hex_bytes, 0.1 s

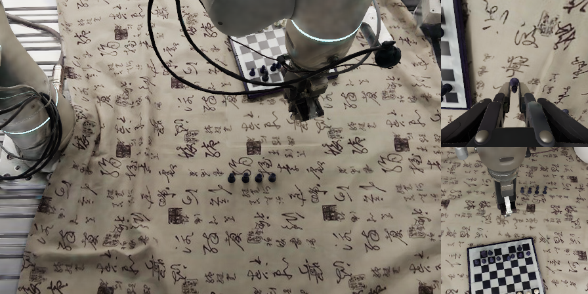R 142 774 380, 2 100 0, 30 0 -95, 10. Camera 836, -1 93 37, 100 1 0

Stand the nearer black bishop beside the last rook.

761983843806801809FFF
